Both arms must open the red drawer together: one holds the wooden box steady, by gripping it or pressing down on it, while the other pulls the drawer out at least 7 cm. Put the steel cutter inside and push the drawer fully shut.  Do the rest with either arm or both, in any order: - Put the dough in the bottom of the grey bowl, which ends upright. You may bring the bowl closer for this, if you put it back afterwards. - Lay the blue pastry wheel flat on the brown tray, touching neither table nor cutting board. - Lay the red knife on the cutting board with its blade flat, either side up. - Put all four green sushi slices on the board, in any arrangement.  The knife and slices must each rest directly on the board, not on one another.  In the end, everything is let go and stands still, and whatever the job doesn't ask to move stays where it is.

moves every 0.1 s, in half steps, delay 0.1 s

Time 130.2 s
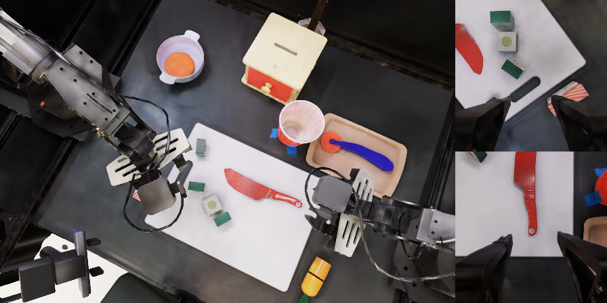C577 R538659259451584522538498592052 L466658273519595476588494546048

hold
hold
hold
hold
hold
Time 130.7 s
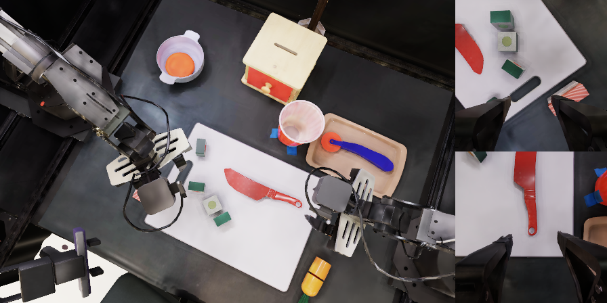C577 R538659259451584522538498592052 L466658273519595477589494546048

hold
hold
hold
hold
hold
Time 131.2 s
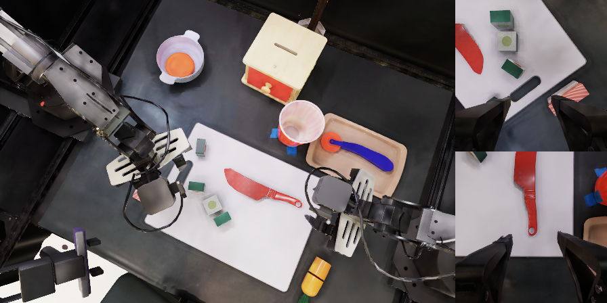C577 R538659259451584522538498592052 L466658273519595477589494546048

done
